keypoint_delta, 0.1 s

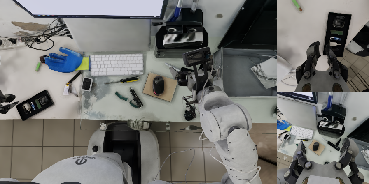R 141 596 160, -22 56 79, 96 0 27, 120. L -677 870 43, 45 82 35, 61 1 -80, 18. Camera 926, -5 99 10, 100 5 0

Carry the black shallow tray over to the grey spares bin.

L500511504497503488508504484
